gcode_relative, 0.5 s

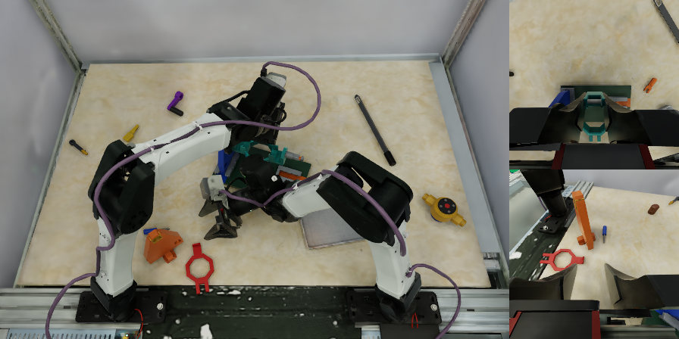R 182 121 59, -27 92 -27, 96 28 -2, 58. L 407 -28 121, 65 -24 -72, -34 -94 1, 32. Camera -167 -35 953, 49 4 -87, 1 -100 -4

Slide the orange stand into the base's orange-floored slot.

T1 G91 G1 X-2.4 Y14.6 Z-0.8 A0.5 B-0.3 C2.2 S56.5
T2 G91 G1 X0.0 Y0.0 Z0.0 A0.0 B0.0 C0.0 S0.0
